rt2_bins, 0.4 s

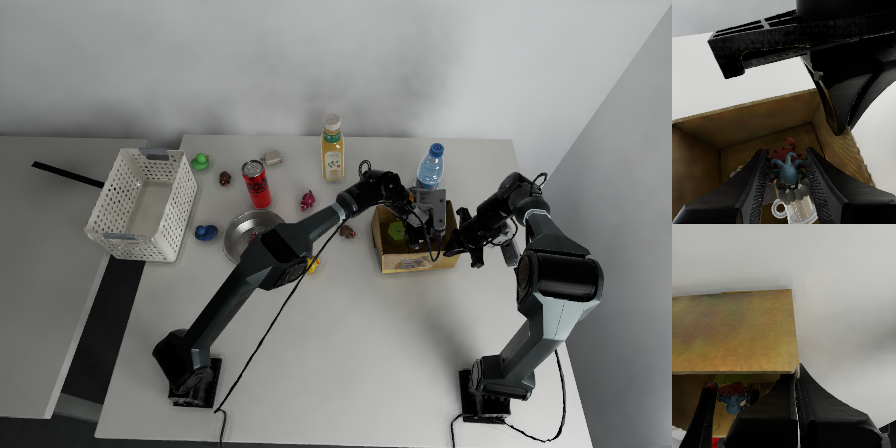R 287 -244 92, -7 42 -90, -99 -12 3, 3. L 338 -207 91, -4 -66 -75, -99 10 -3, 35. Camera -167 -8 939, 52 3 -85, 5 -100 -1

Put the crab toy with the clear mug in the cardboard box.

0 128 128 128 128 128 128 255 127 118 115 127 125 122 255
